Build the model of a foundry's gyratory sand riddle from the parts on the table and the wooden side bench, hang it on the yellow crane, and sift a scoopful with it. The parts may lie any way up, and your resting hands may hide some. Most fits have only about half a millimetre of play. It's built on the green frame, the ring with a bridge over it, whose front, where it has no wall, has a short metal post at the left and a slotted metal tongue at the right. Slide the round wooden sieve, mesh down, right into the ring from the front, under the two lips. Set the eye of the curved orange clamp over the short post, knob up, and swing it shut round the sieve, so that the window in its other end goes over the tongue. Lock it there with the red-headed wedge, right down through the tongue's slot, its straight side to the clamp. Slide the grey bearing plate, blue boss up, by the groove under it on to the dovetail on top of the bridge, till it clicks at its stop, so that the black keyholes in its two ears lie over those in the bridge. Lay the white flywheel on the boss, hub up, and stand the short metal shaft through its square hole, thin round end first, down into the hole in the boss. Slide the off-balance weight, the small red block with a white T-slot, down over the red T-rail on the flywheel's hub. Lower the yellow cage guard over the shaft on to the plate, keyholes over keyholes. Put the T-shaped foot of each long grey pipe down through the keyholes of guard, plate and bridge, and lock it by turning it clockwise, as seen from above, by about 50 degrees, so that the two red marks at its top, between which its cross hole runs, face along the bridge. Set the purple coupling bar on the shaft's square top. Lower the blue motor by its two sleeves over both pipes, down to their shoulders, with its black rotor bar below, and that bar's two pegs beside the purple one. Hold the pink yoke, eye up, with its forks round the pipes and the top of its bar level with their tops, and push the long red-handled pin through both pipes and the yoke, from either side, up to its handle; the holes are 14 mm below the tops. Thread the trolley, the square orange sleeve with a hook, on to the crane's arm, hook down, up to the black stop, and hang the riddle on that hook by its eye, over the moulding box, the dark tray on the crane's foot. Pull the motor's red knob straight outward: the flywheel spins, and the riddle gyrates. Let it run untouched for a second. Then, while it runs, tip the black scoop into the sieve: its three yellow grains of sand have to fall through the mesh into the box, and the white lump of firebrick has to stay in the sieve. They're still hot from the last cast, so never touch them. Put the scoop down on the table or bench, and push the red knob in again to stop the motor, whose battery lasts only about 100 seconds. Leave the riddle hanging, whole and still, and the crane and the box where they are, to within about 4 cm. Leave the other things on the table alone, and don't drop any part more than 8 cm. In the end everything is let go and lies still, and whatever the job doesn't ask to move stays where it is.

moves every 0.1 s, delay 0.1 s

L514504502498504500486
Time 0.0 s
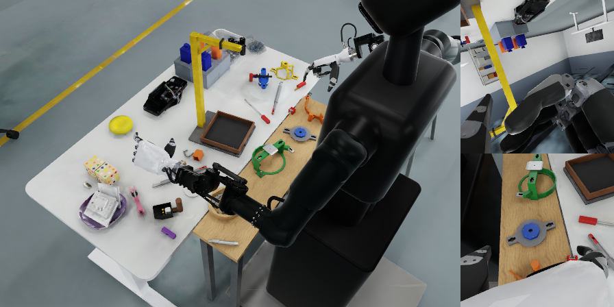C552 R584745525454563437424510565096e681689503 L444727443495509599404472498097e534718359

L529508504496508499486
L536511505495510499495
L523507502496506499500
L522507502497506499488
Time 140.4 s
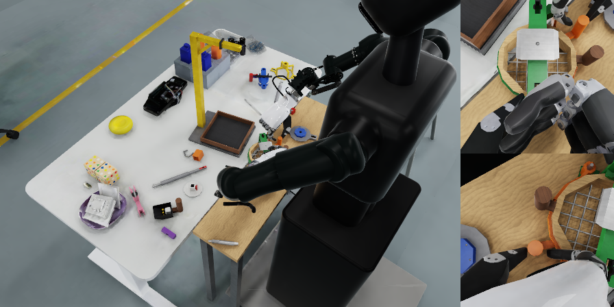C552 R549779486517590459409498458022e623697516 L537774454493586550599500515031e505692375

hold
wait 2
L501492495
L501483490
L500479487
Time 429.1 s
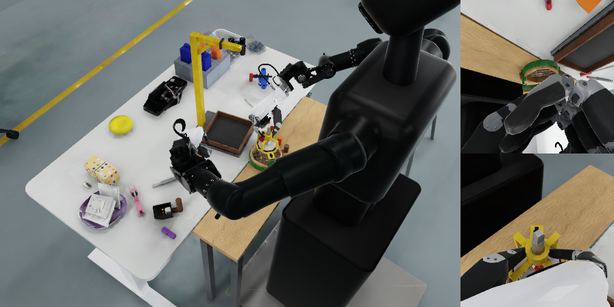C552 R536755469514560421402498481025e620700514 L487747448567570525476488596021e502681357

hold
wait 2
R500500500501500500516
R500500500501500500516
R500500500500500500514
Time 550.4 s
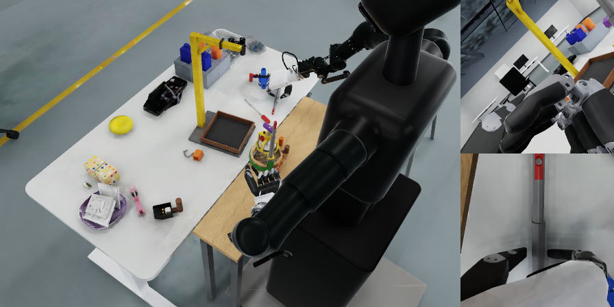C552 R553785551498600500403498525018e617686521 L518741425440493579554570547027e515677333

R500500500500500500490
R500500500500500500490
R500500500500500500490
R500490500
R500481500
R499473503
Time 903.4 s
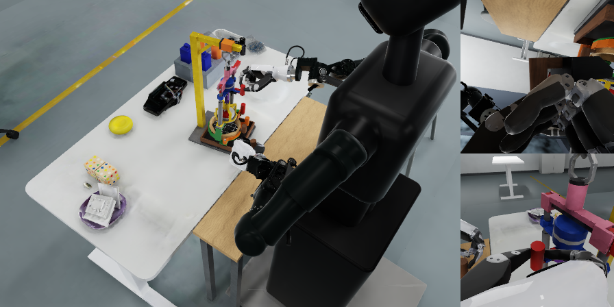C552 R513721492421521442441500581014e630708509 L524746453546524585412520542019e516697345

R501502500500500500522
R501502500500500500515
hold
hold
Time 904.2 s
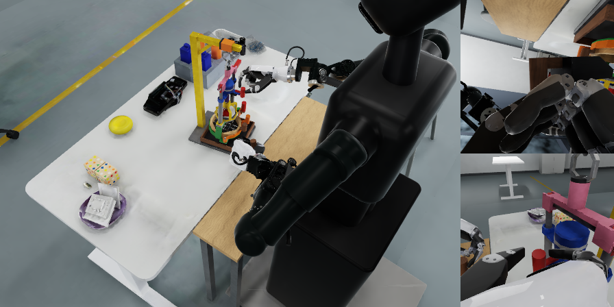C552 R513722492421521442441500581027e630708509 L524746453546524585412520542019e516697345

hold
hold
hold
hold
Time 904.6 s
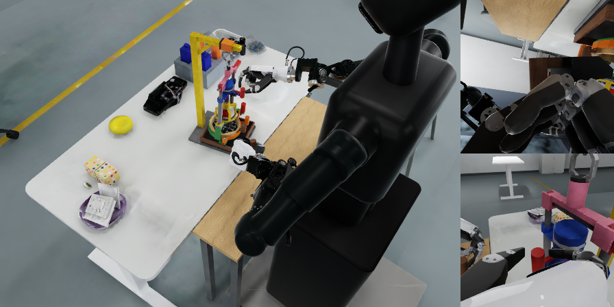C552 R514722492421521442441500581027e630708509 L524746453546524585412520542019e516697345

hold
hold
hold
hold
hold
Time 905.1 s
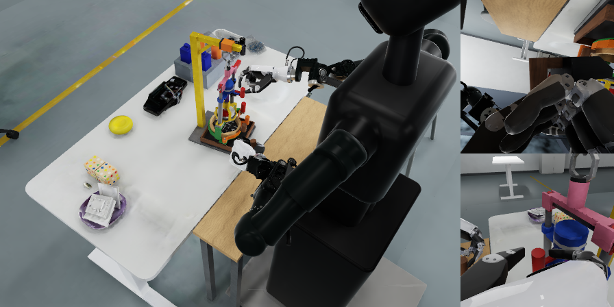C552 R514722492421521442441500581027e631708509 L524746453546524585412520542019e516697345

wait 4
R503499502
R506498505
R508497506
R508497506
R508497506
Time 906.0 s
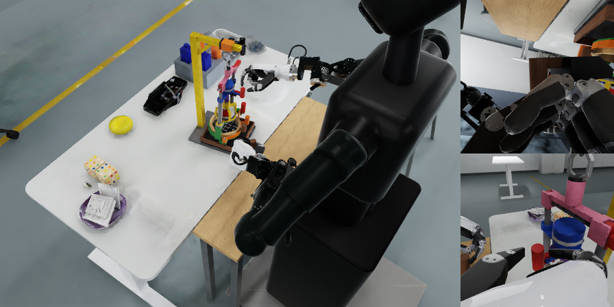C552 R516721494421521442441500581027e633708510 L524746453546524585412520542019e516697345

R508497506
R508497506
R509497506
R508498507
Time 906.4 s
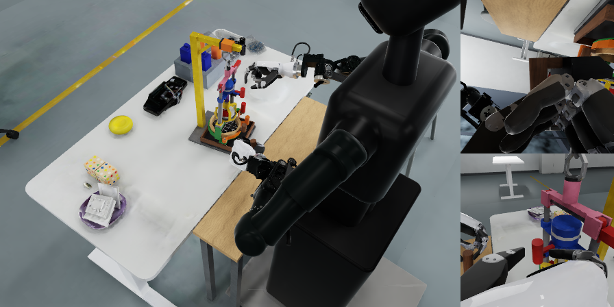C552 R519720496421521442441500581027e636706511 L524746453546524585412520542019e516697345

R508499508
R506501510501499499500
R504503513501498499500
R502502510
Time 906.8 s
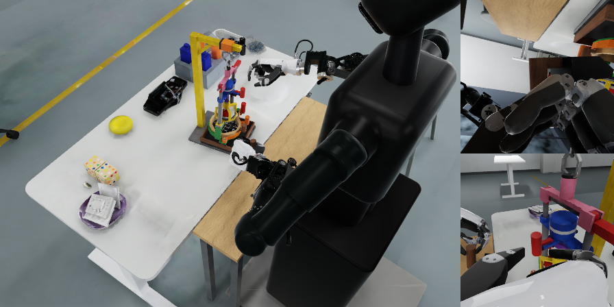C552 R522720500422522441440500580027e640705513 L524746453546524585412520542019e516697345

R502502511501499500500
R502503512501497500500
R502504516502498499500
R502503515502498499500
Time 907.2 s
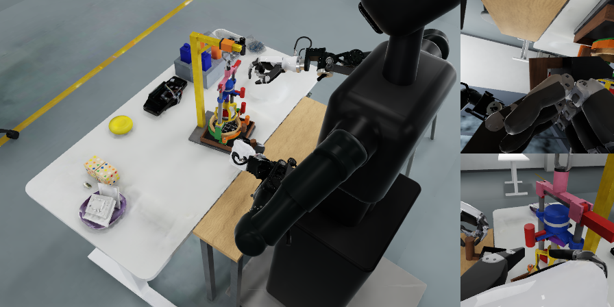C552 R523722504424523439437499578027e641703514 L524746453546524585412520542019e516697345

R501500511
R500501512501498500505
R499502513500497500505
R500502516501497500500
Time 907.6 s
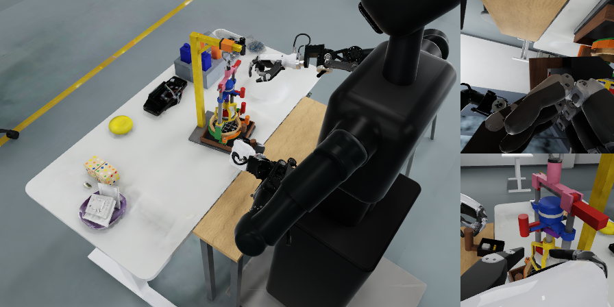C552 R523723509426524437435498576029e642702515 L524746453546524585412520542019e516697345

R500502515501497500500
R499501516501497499500
R499501514501497499500
R493499510500496501500
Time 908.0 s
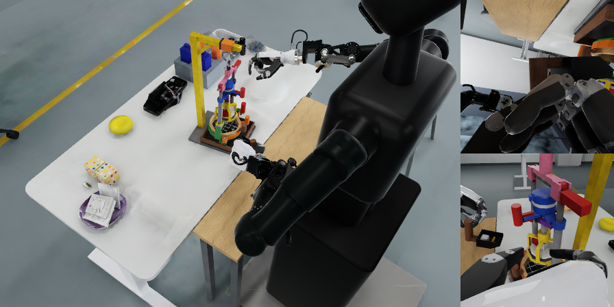C552 R524725515430526434431499573029e641700516 L524746453546524585412520542019e516697345

R488499506498495501500
R485498503498495501500
R486497502498495501500
R487497501498496501500
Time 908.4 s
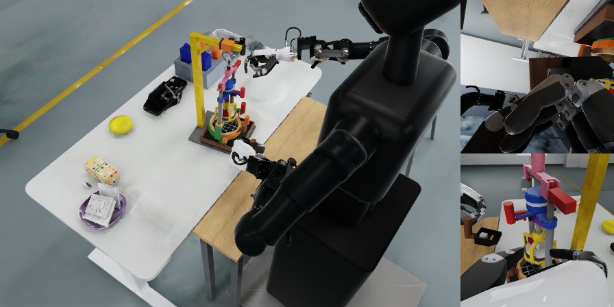C552 R520726517434524429427500568029e636699517 L524746453546524585412520542019e516697345

R489498501499497501500
R491497497
R492496495499498500500
R492496495498498501500
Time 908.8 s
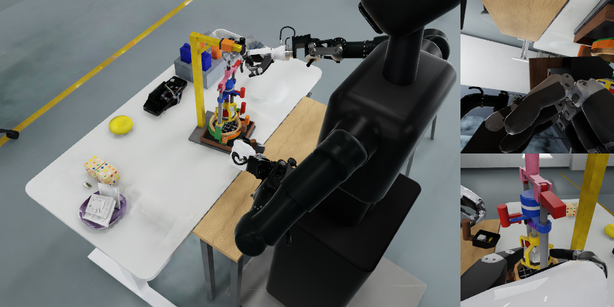C552 R516726518437523426424500565030e632699517 L524746453546524585412520542019e516697345

R492496496
R493497495499498501500
R494496496
R494496497
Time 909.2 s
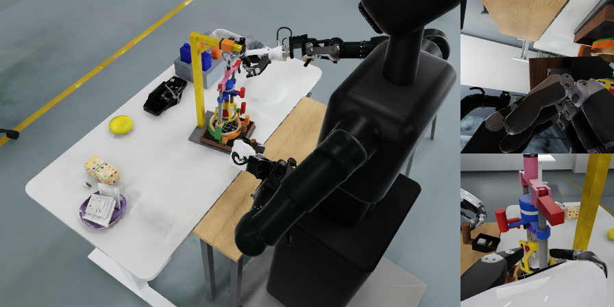C552 R514725516438521425423501564030e629699517 L524746453546524585412520542019e516697345

R494497496499499501500
R495498496
R495497496499499500500
R494496496499498500500
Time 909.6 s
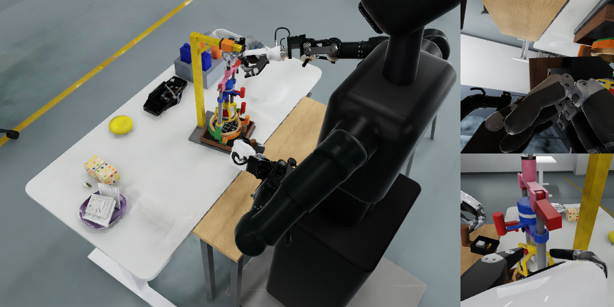C552 R513725516438520424422501563030e627699516 L524746453546524585412520542019e516697345

R494497496
R494497496499499501500
R495497496
R495496496498499501500
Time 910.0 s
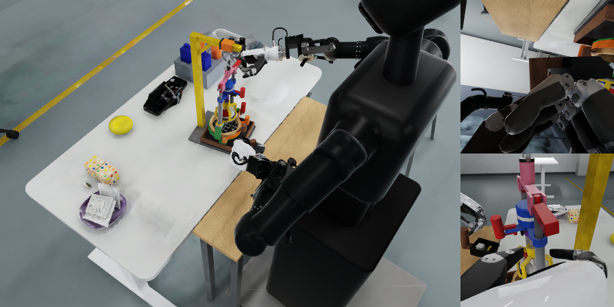C552 R511725515439520423422502562030e626699516 L524746453546524585412520542019e516697345

R495496497
R496497498
R498497498
R499498498
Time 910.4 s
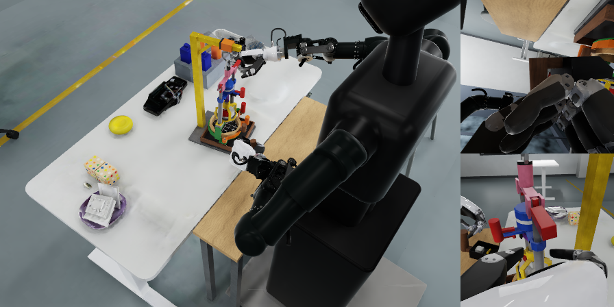C552 R510724514440518422421502562030e624699516 L524746453546524585412520542019e516697345

R499498498
R499498499
R499498499
R499498499
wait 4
R504500505
R508500509501500499500
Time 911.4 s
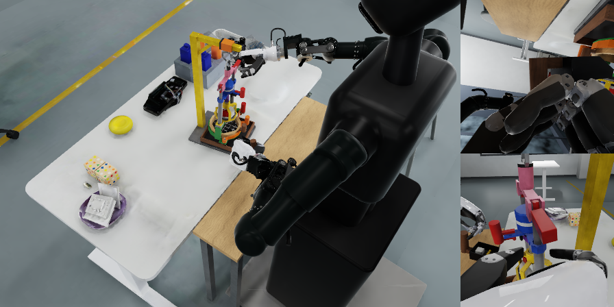C552 R510724514440518422421502561030e625699516 L524746453546524585412520542019e516697345

R509501511
R510504509502502499500
R512507508503503499500
R514508509504504498500
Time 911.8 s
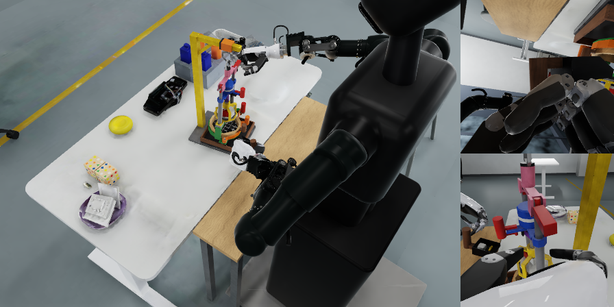C552 R513724517439520423422501562030e627698517 L524746453546524585412520542019e516697345

R514508509504503498500
R515506503504505499500
R515504497504507499500
R516504493503506499500
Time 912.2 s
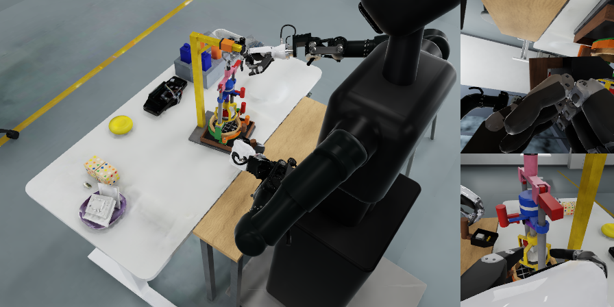C552 R518725518435525429426498567030e633699517 L524746453546524585412520542019e516697345

R516504494503506500500
R511505497502504499500
R505503493501503499500
R501500490500503500500
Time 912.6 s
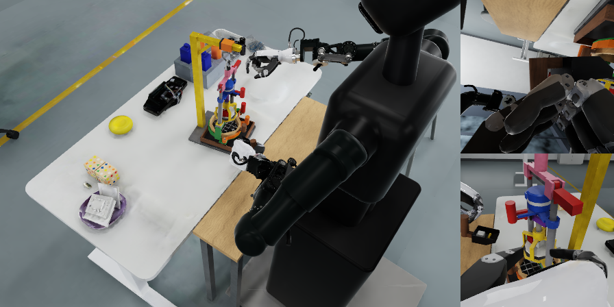C552 R522726516430528434431496572030e639700517 L524746453546524585412520542019e516697345

R500500485499503501500
R500500484
R500500483499502500500
R499499485499503500500
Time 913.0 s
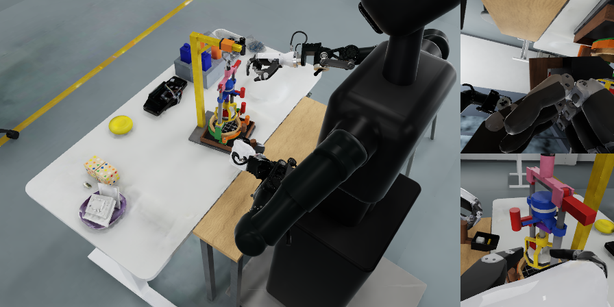C552 R521724511427527437434496575030e640701515 L524746453546524585412520542019e516697345

R499500486499503501500
R500500489
R500501490
R499500491499501500500
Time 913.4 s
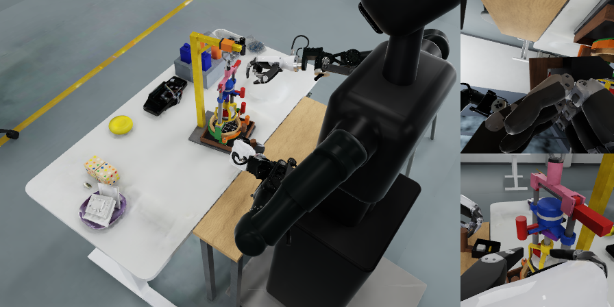C552 R521724506425526439436495577030e640703514 L524746453546524585412520542019e516697345

R499500491
R499500491499501500500
R500501492
R500501492499501500500
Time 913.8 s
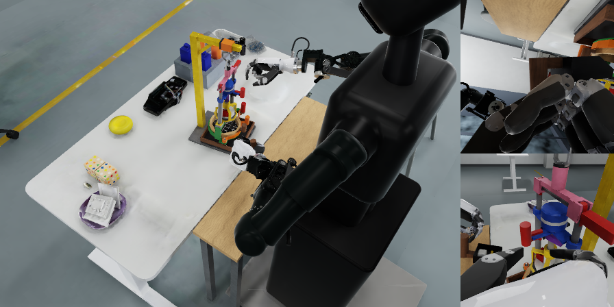C552 R520723503424525440438496578030e639704513 L524746453546524585412520542019e516697345

R500501494
R500501494499501500500
R500501495
R500501494
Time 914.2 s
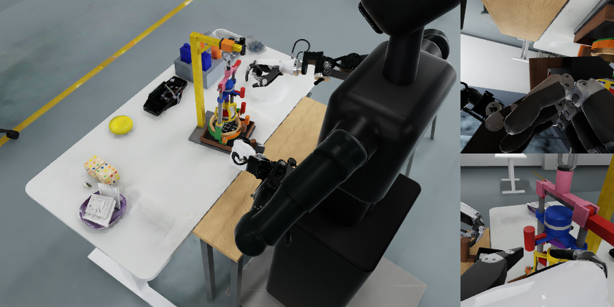C552 R520722501423524441439496579030e638705512 L524746453546524585412520542019e516697345

R500501495499501500500
R499501495
R500501494
R500500495
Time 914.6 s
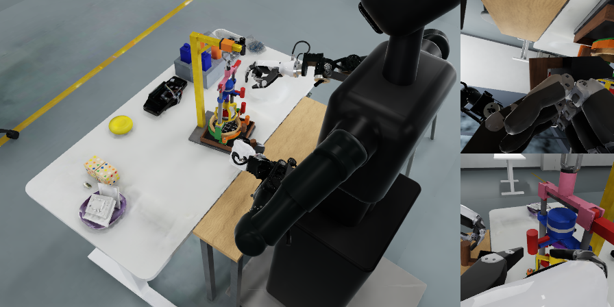C552 R520722499422523442440497580030e638706512 L524746453546524585412520542019e516697345

R500500495500501500500
R499501495
R499500494
R500500495499501500500
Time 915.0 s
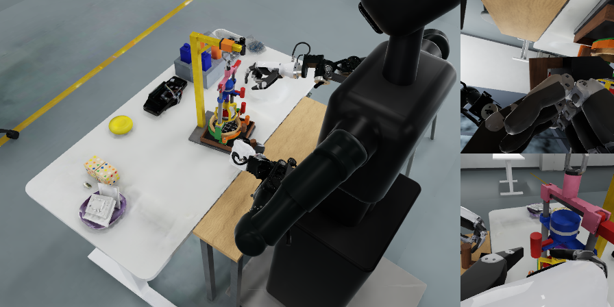C552 R519722497422523442440497580030e637707511 L524746453546524585412520542019e516697345

R500500497
hold
R501502500
R501502500
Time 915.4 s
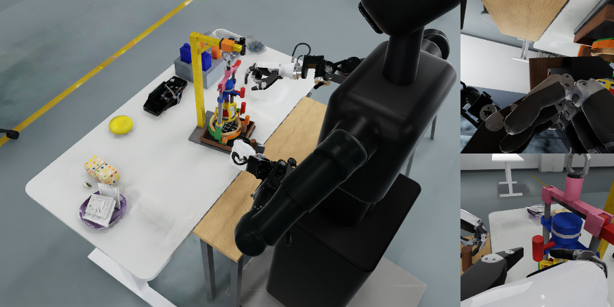C552 R519721496421522443441498581030e636707511 L524746453546524585412520542019e516697345

R501502500
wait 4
R497501499
R495502498
R494501497
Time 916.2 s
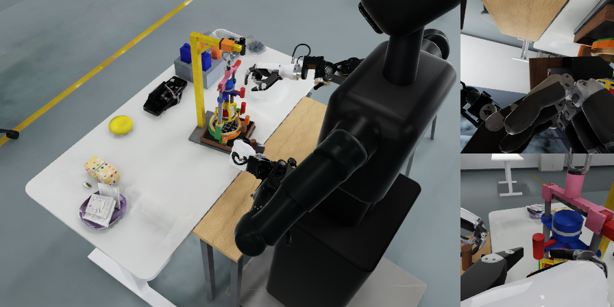C552 R519722496421523443441498581030e636707511 L524746453546524585412520542019e516697345

R494499497
R495499497
R495499497
R495500497
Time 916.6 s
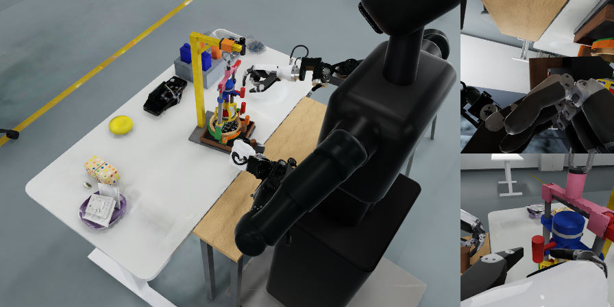C552 R517723495421523443441498581030e634708510 L524746453546524585412520542019e516697345

R495499497
R495499497
R496499498
R496499498
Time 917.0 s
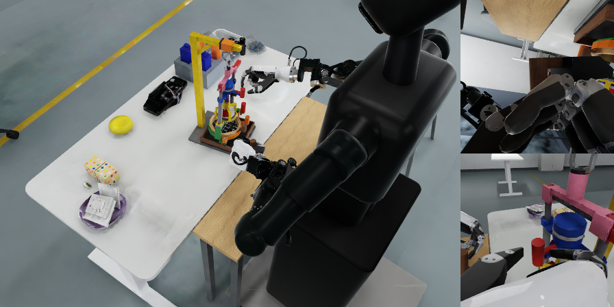C552 R516723494421523443441498581030e633708509 L524746453546524585412520542019e516697345

R495500498
R495500497
R495499497
R495499497
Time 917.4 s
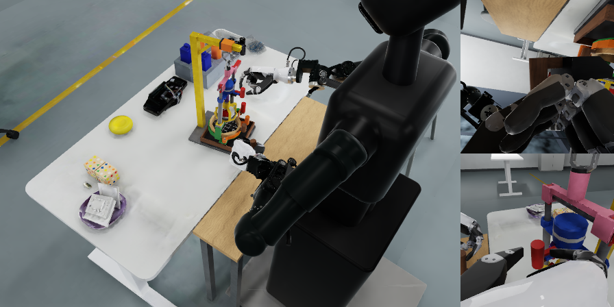C552 R514724493421523443441498581030e631709509 L524746453546524585412520542019e516697345

R496499498
R498499499499499500467
R499499500499499500467
R499498501500500501489
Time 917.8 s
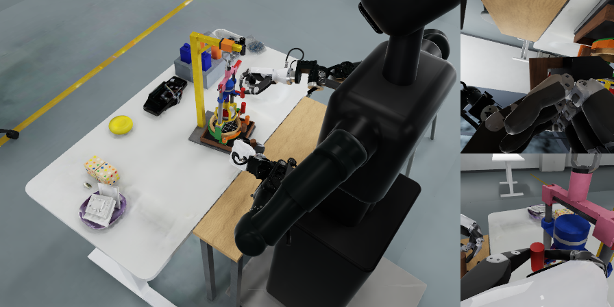C552 R513724492422522442440499580015e630709508 L524746453546524585412520542019e516697345

R499498501501501501489
R499499500500500500489
hold
hold
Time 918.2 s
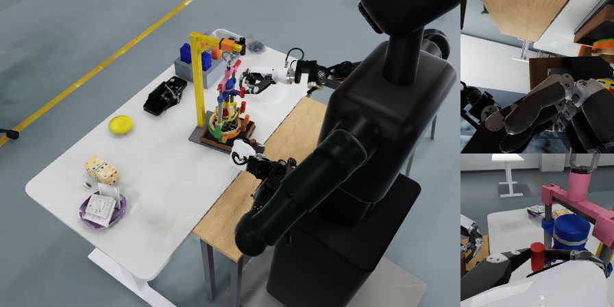C552 R513724492422522442440499580015e630709508 L524746453546524585412520542019e516697345

hold
hold
hold
hold
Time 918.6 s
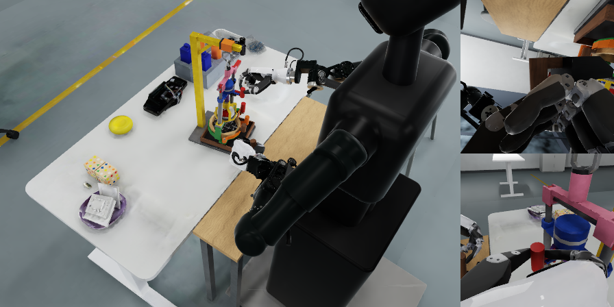C552 R513724492422522442440499580015e630709508 L524746453546524585412520542019e516697345

hold
hold
R502500500
R504500499
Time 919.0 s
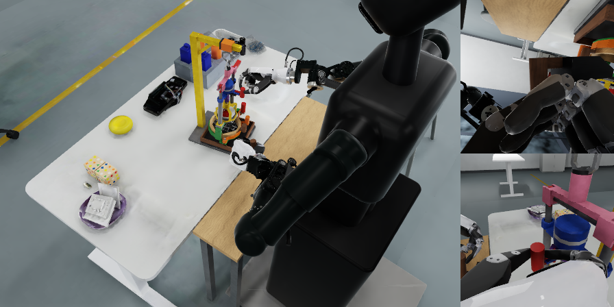C552 R513723492422522442440499580015e630709509 L524746453546524585412520542019e516697345

R506501498
R507502497
R507503497
R507503497
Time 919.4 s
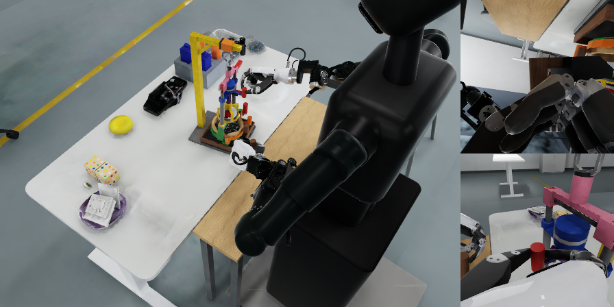C552 R515723492421522442440498580015e632709509 L524746453546524585412520542019e516697345

R507503497
R507503497e507505495
R507503497e507506494
R507504496
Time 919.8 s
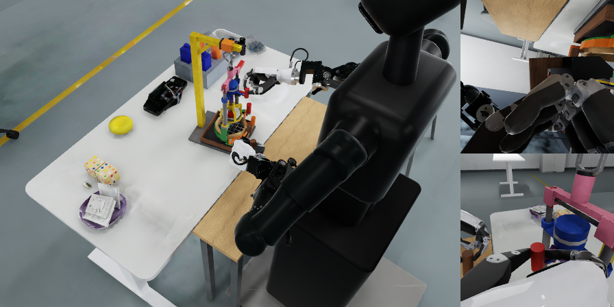C552 R517723491421522442441498580015e634710508 L524746453546524585412520542019e516697345

R504504496
R504504498
R506504498
R506504497
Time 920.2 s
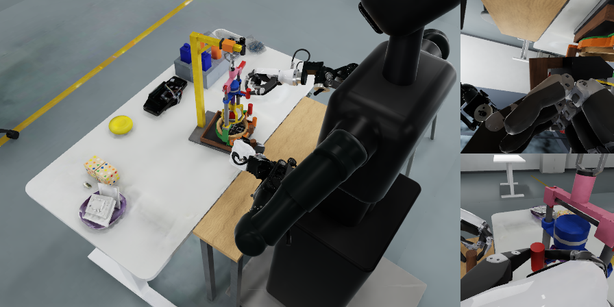C552 R518723490421522442440498580015e635710507 L524746453546524585412520542019e516697345

R504505498
R502505499
R502504499
R502504499
R500504500
R498504500
R497503501e498504495
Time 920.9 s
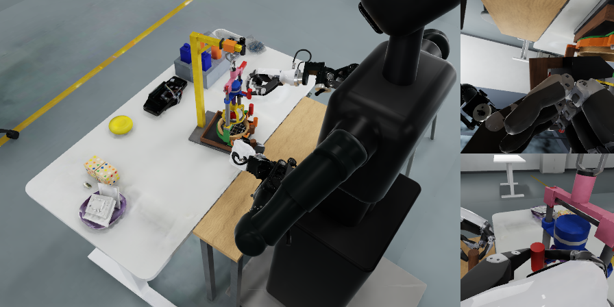C552 R519723490421521442440498580015e636711507 L524746453546524585412520542019e516697345

R496503501e498504495
R498501500
R497500500
R496500502
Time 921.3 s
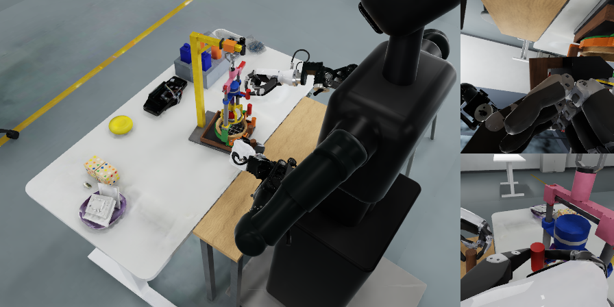C552 R518724490421522442440498580015e635712506 L524746453546524585412520542019e516697345

R495499502
R496499502
R497499501
R498499501
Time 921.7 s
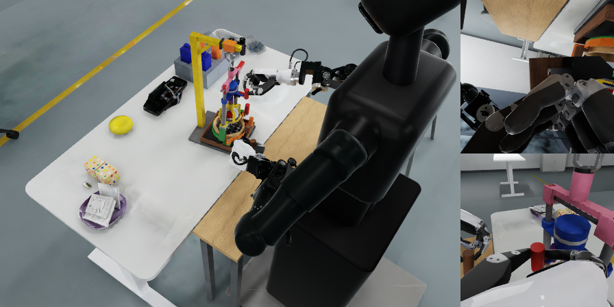C552 R517724491422522442440499580015e634711506 L524746453546524585412520542019e516697345

hold
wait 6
R500499500500500501523
R500499500500500501523
R500500500500501500516
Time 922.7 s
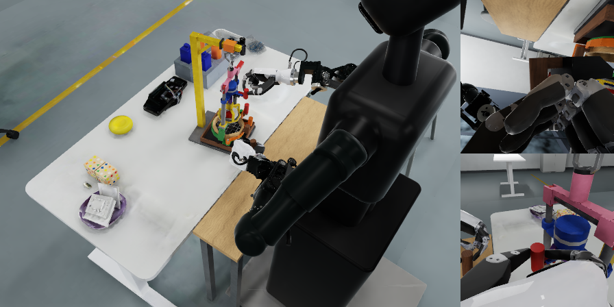C552 R516723491422522442440498580021e634711506 L524746453546524585412520542019e516697345

R500501500500501500505
hold
hold
hold
